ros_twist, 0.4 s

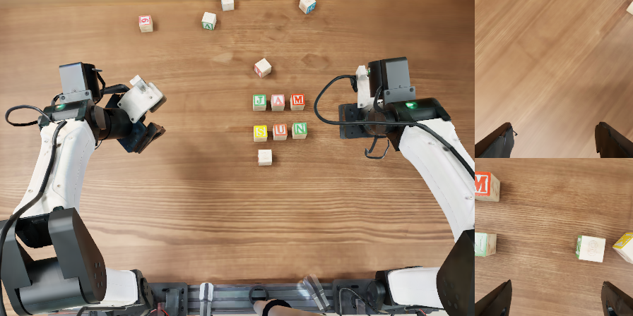R 355 -210 122, 40 3 -92, 8 -100 0, 61. L 357 224 124, 37 -47 -80, -77 -64 2, 59. Camera 21 46 902, 31 0 -95, -2 -100 0

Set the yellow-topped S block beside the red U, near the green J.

right_twist: {linear: {x: 0.000, y: 0.000, z: 0.000}, angular: {x: 0.00, y: 0.00, z: 0.00}}
right_gripper: {position: 0.062}
left_twist: {linear: {x: 0.000, y: 0.000, z: -0.001}, angular: {x: 0.00, y: 0.00, z: -0.01}}
left_gripper: {position: 0.061}
